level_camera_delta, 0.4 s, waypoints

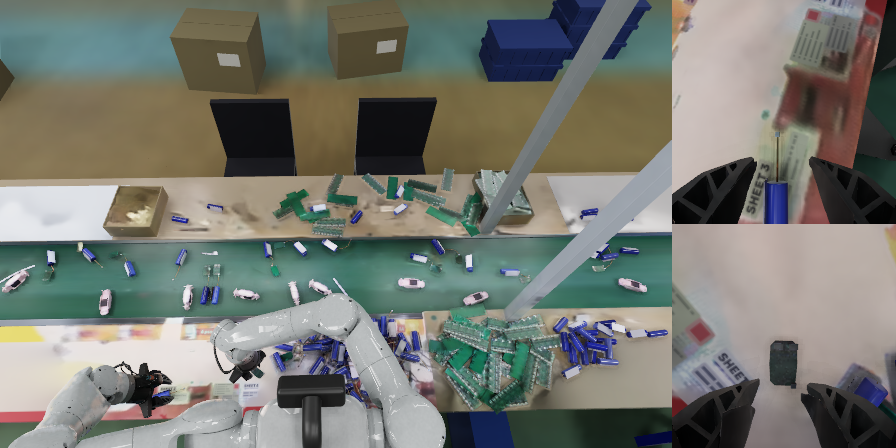R -243 1295 308, 7 100 -5, 57 0 82, 36. L -497 1281 245, 41 90 14, 32 0 -95, 39. Camera 1340, 1 83 56, 100 -1 0

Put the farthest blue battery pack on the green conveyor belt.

R500500500500500500501 L454506488499499501501
